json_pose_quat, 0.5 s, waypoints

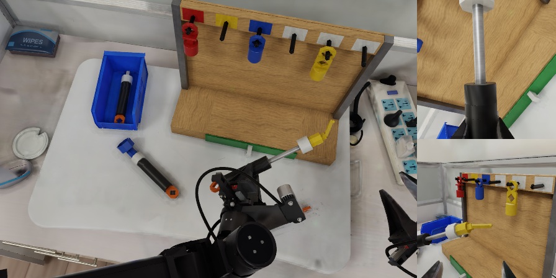R 341 -258 261, 65 74 16, 76 -65 -3, 46. L 346 -34 189, 95 -10 -29, -30 -55 -78, 24. Camera 120 1 817, 40 8 -91, 19 -98 0
{"right": {"position": [0.341, -0.258, 0.261], "rotation": [0.326, -0.596, -0.258, -0.686], "gripper": 0.046}, "left": {"position": [0.346, -0.034, 0.189], "rotation": [0.245, -0.693, 0.406, -0.543], "gripper": 0.024}}

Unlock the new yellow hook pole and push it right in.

{"right": {"position": [0.344, -0.255, 0.259], "rotation": [0.326, -0.596, -0.259, -0.687], "gripper": 0.047}, "left": {"position": [0.330, -0.002, 0.197], "rotation": [0.332, -0.591, 0.556, -0.480], "gripper": 0.000}}
